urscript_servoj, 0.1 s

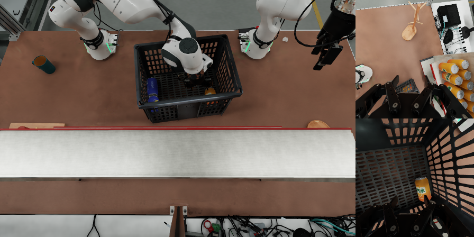R joints 50 35 10 -93 2 139 -118, 357 122 141, -1 23 -97, 9 97 23, 81. L joints -21 -31 7 -122 12 103 -88, 441 480 495, 25 8 -97, 93 -30 21, 80. Camera 830 11 1019, -32 -1 -95, 0 100 -1
servoj([0.8744, 0.6034, 0.1818, -1.6303, 0.0297, 2.4258, -2.0551]) # right
rq_move(23) # right
servoj([-0.3708, -0.5483, 0.1294, -2.1239, 0.2090, 1.7956, -1.5443]) # left
rq_move(24) # left

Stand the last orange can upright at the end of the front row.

servoj([0.8615, 0.7194, 0.2231, -1.5202, 0.0182, 2.4900, -2.2046]) # right
rq_move(24) # right
servoj([-0.3603, -0.5852, 0.1335, -2.1755, 0.2089, 1.8026, -1.5613]) # left
